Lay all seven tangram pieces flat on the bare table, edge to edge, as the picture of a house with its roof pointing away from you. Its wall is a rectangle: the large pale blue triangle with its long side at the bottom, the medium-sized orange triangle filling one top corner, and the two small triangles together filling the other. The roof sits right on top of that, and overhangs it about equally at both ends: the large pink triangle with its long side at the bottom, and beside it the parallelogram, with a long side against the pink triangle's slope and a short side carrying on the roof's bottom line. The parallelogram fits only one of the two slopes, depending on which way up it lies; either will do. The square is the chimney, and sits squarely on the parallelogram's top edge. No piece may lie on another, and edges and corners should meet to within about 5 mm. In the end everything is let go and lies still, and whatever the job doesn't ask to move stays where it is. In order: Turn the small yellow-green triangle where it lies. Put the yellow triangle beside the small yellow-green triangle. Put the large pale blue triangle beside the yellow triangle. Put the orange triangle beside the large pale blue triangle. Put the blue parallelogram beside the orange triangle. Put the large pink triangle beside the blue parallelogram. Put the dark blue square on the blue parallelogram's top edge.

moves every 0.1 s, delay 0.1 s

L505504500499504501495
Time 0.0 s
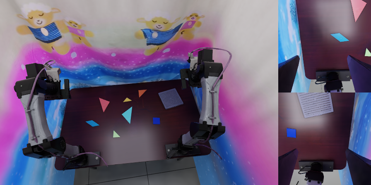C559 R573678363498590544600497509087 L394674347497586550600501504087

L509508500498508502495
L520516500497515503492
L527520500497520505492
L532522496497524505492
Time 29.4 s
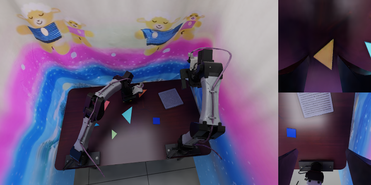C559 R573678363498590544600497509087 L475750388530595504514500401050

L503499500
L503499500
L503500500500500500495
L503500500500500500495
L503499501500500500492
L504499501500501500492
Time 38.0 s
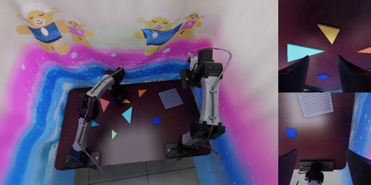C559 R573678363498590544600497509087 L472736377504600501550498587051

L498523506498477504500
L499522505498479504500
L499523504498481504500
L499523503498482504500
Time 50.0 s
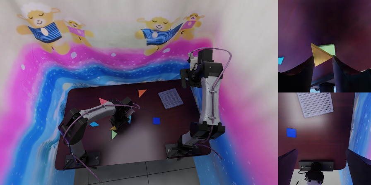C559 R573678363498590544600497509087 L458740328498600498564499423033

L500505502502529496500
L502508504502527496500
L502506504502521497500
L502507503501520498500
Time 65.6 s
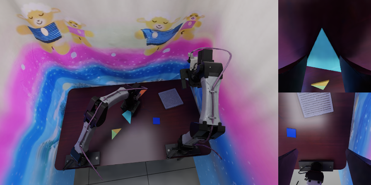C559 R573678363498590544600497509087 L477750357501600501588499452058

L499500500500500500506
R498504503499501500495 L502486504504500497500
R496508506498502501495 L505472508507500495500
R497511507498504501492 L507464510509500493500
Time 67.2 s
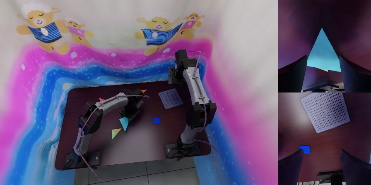C559 R558701381503595532600500491066 L475741341498600497573500431058

R479530518496512497500 L507485479503518497500
R477527521499512497500 L506486479503518496500
R477523521500512497500 L506486479503517496500
R474522521501512496500 L506486479503517496500
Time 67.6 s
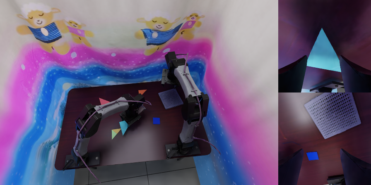C559 R551711386507596526598497482066 L475741334498600497562499421058

R472520523502512496500 L505486479503518496500
R472519523503512496500 L505486479503518496500
R471520523503512496500 L504487479503518496500
R470520522504512496500 L504487480503518496500
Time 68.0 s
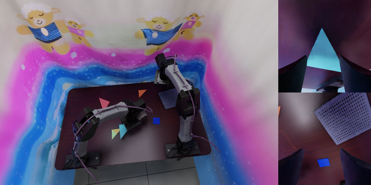C559 R541719391512596524596494474066 L474741328498600498549499413058

R469520522504512496500 L503488480502517497500
R468520520505512496500 L503488481502517497500
R467520520505512496500 L502488481503517496500
R467521518505511495500 L502488481503518496500
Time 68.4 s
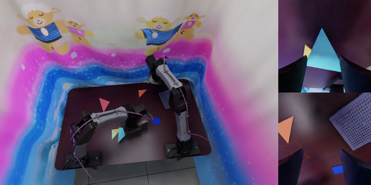C559 R531726397517596524594492466066 L474740322498600497536498407058

R466521516505511495500 L502488481502518496500
R466521515506512495500 L501489482502518496500
R466520515507512495500 L501490483502517496500
R469520513507513496500 L501493487502520496500
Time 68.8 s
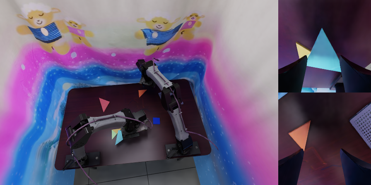C559 R518733401522594525590490458066 L472740316498600498521498402058

R473521511507513497500 L502496491502522496500
R484515508506511498500 L503496495502517497500
R491516506505511499500 L504501501502518497500
R495516505505510500500 L506505505502519496500
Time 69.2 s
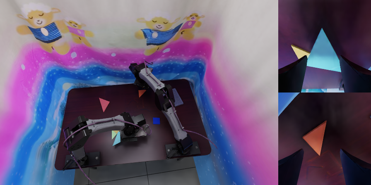C559 R510739403525593526586491450066 L472741314498600498506498400058

R496516505505509500500 L504506505502518497500
R498520500502508499500 L503506505501517499500
R498518498502508499500 L503506506501516499500
R497517499502507499500 L503507506501516499500
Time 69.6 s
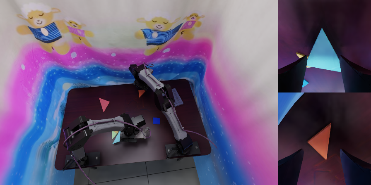C559 R508743405525593528582496442066 L473744316501600499491499400058

R498516497501506498500 L501507504500514500500
R498514498502505498500 L501507504500513501500
R498516498501505498500 L502507504500511500500
R499515497501505497500 L502506504500510500500
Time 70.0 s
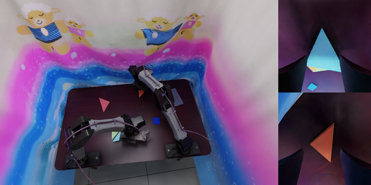C559 R507745405524593528579498438066 L473747317501600499479499402058

R499513498501504497500 L500505503500507500500
R500514498501503497500 L501504503500505500500
R501514498500502496500 L501503502500503500500
R502513497499501496500 L501501502
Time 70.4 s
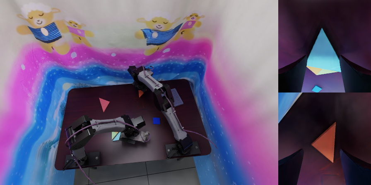C559 R506746405524593529577500436066 L473749318501600499474499404058

R502511498500501496500
R502510498500501496500
R502510498500501496500
R502510498500501496500
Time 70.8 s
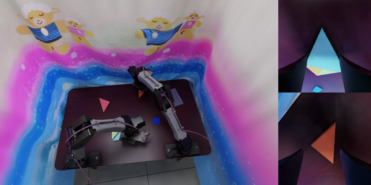C559 R506747405525593529576500436066 L473749318501600499473499404058

R502510498500500496500
R502510498500500496500
R502509497499500497500
R502509498
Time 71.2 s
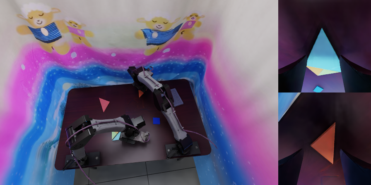C559 R506747405525592529576499436066 L473749318501600499472499404058

R502509498
R502509498
R502508498
R502508498
R502508498
R502508498
R502507498
R501505499
hold
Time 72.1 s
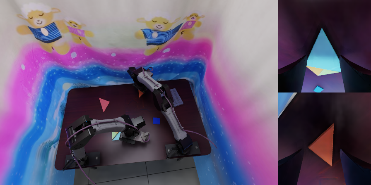C559 R507749404527592528576497436066 L473749318501600499472499404058

hold
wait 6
R499502501 L499501501
R498505502 L498502502
R498507502501500500500 L498503503
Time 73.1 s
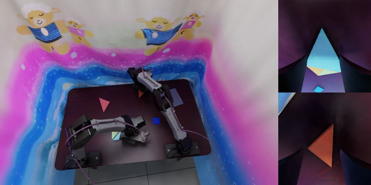C559 R507750404528592528576497435066 L474749319501600499472500404058

R498506502 L498504503
R499505501 L498504502
R500504500 L498503501
R501504499 L498503500
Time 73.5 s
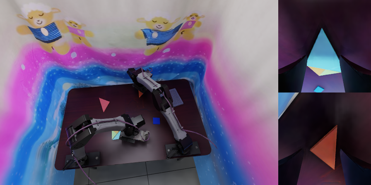C559 R506751405527592529576498436066 L473749320501600499473499404058

R501502499 L498503500
L498503500
L498503499
L498503499
L498503499
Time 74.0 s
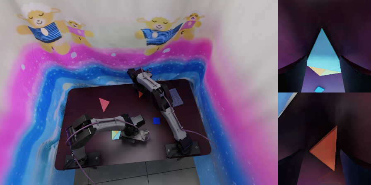C559 R506752405528592529576497435066 L473749320501600499473500404058

L498503499
L498503499
L497503498
L497503498
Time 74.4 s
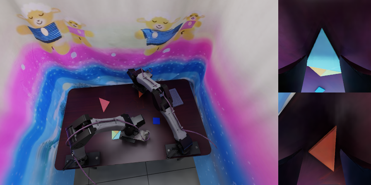C559 R506752405528592528576497435066 L474749320502600500472500404058

L496503498
L496502498
L495503497499501502500
L494504497
L495504497
L495504497
L495503497
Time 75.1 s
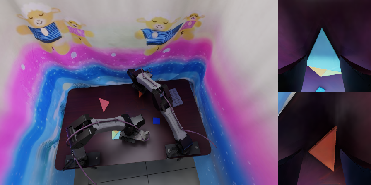C559 R506752405528592528576497435066 L473750320502600499471500404058

L495503497
L496502498
L498501498
L498501498
L498501498
L498500499
L498500499
L498500498
L498500499
L498500499
L499500499
L499500499
L499500499
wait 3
L499500499
L499500498
L498499498
L497499498
L497499498
L498499498
L498499498
L498499498
L498499498
L498499498
L498500498
L498500498
L498499498
L498499498
L499499499
L499499499
L499498499
R500500501501500501495 L499499499500500500514
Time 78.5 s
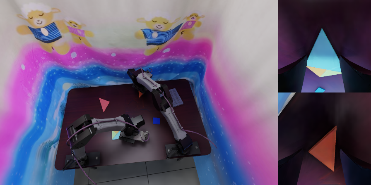C559 R506753405528592528576497435066 L473750320501600499471499404058

R500500501501500501495 L499499499500500500507
R500500500500500500492
R499500501500500501492
R499500501500500501492
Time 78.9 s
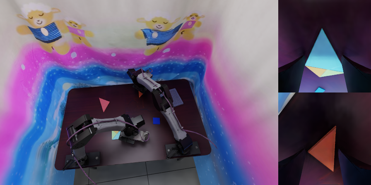C559 R507753405528592529576497435058 L473750320501600499471499404065

R499500501500500501492
R499500501500500501492
R499500501500500501492
R499500500500500501492
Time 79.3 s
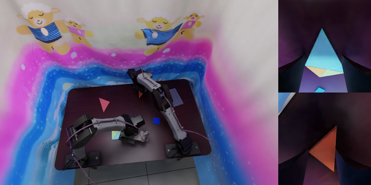C559 R507753405528592529576497435048 L473750320501600499471499404065

R499500500500500500495
R499500500500500500495
R496477505505500504506 L507485503503500495500
R493454510509500507500 L514472506505500490500
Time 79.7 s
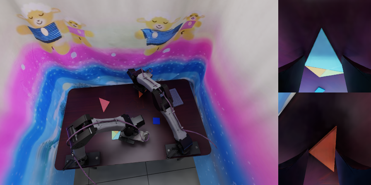C559 R507752405528592529576498435048 L473750320501600499471499404065

R497456504506501505500 L507463503503500496500
R501466497502501502500 L497460499499500505500
R504481493499501500500 L501474501499486504495
R505490492498502500500 L510486506502472499495
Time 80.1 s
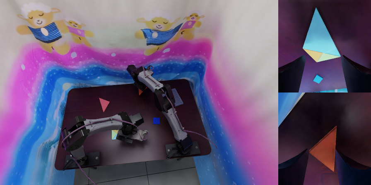C559 R507743405526591532576501435048 L470740318498600497472497404064

R505490493498502500500 L510495505503451498492
R506490493 L507498505502435500492
R505491495 L506501505501424500493
R505492496 L506502504501420501500
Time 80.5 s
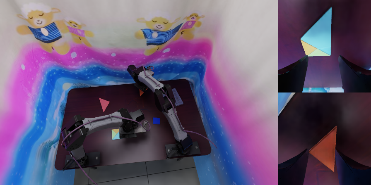C559 R509743402528592529576498435048 L470737318500600499516499401054

R503493497 L507502504501427501500
R503494498 L508502504501436500500
R503494498500500501500 L504501510501453500513
R503493498 L498500516501466499513
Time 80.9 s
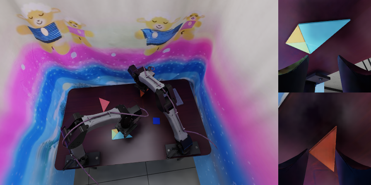C559 R510743400528592529576497435048 L470737316500600499575500434054

R503493498 L487500524501473499494
R504493498 L478500529501476499492
R503493500 L479499525501481499492
R503493500 L476498525502482498500
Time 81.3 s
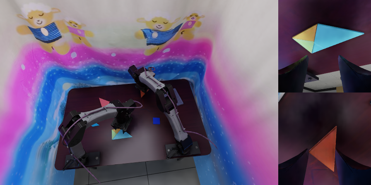C559 R510742399528592528576497435048 L464737322499600499591500459054

R503494500 L473498524502482498500
R504494500 L474498523502483499500
R504494500 L472499522502483499500
R505494500 L469499521502482499500
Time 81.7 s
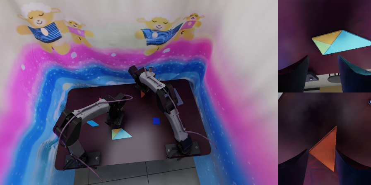C559 R511742398528592528576497435048 L455737328499600499597500477051

R505493500 L470499520502483499500
R505493500 L469499518503483499500
R505493501 L467500517503482499500
R505494501 L470499514502484499500
